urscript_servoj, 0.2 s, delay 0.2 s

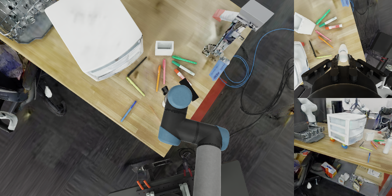R joints -208 -82 114 -122 -90 42, 496 -112 206, 0 0 -100, -94 -34 0, 32. Camera 459 7 1217, 8 -2 -100, -24 -97 0
servoj([-3.6297, -1.4357, 1.9959, -2.1318, -1.5706, 0.7336])
rq_move(160)

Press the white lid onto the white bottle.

servoj([-3.6300, -1.4072, 2.0172, -2.1801, -1.5706, 0.7331])
rq_move(254)
